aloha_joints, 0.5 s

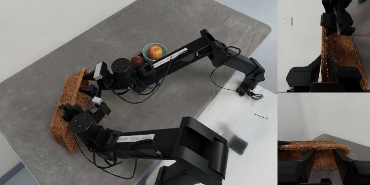R joints 55 145 122 12 17 3, 452 258 182, 79 57 -20, 58 -81 -1, 48. L joints 19 74 33 27 30 82, 395 354 196, 95 -17 -26, -30 -22 -93, 14. Camera -29 486 814, 38 -44 -81, -75 -66 0
[0.337, 1.288, 0.568, 0.465, 0.521, 1.424, 0.16, 0.966, 2.532, 2.133, 0.218, 0.304, 0.061, 0.56]

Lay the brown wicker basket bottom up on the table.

[0.323, 1.292, 0.493, 0.608, 0.506, 1.450, 0.00, 0.959, 2.585, 2.236, 0.149, 0.294, 0.056, 0.56]
